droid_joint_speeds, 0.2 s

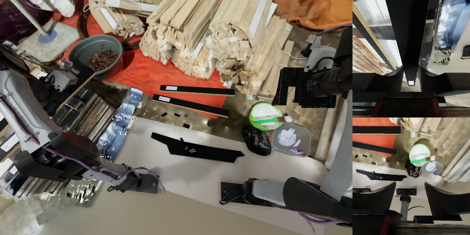R joints -11 87 111 -88 -5 -10, 276 -288 316, 45 -1 -89, -1 -100 0, 87. L joints 46 99 115 -88 -5 75, 207 522 288, 16 29 -94, -46 -83 -33, 40. Camera 8 20 749, 40 9 -91, 10 -99 -5

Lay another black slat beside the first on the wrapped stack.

[0.00, 0.00, 0.00, 0.00, 0.00, 0.00, 0.00, 0.53, 0.78, 0.95, -0.13, 0.03, 0.09, 1.00]
